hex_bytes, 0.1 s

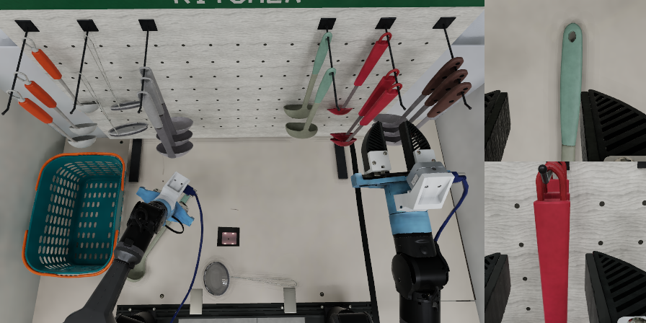R 275 518 238, -4 -2 100, 100 2 4, 40. L -193 917 187, 2 94 35, 85 17 -50, 37. Camera 1021, 1 95 32, 100 -1 0

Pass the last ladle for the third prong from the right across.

80080080080080080091280080680A7F97F07FE9A2
